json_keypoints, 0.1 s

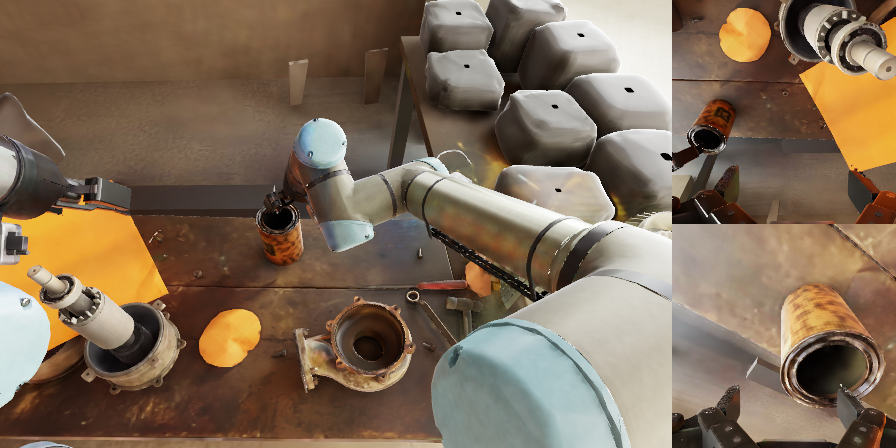R 589 147 170, 39 26 -89, -55 83 0, 81. L 364 380 414, 47 3 -88, -3 100 1, 88. Camera 42 38 815, 60 1 -80, 2 -100 0
{"right": {"points": [542.9, 115.7, 276.7, 617.1, 104.7, 170.3, 561.4, 188.5, 170.4]}, "left": {"points": [308.5, 376.7, 519.8, 362.8, 433.7, 414.4, 366.1, 326.1, 412.9]}}

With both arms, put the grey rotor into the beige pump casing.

{"right": {"points": [541.1, 115.6, 294.4, 617.9, 101.9, 188.6, 558.5, 191.3, 188.3]}}
